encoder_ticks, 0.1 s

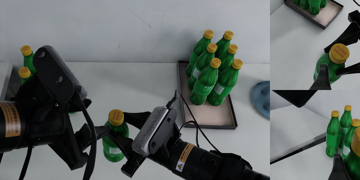R joints 58 60 -36 8 -7 -8, 199 0 305, 54 81 -23, 83 -56 0, 38. L joints -56 66 -84 1 65 -1, 173 38 387, 41 -61 -68, -83 -56 0, 54. Camera 2 -8 721, 56 -6 -83, -4 -100 5
2703,2735,1634,2139,1969,1958,38,1411,2802,1088,2061,2788,2034,54

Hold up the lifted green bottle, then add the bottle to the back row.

2705,2733,1635,2142,1966,1954,0,1411,2802,1088,2061,2788,2034,53
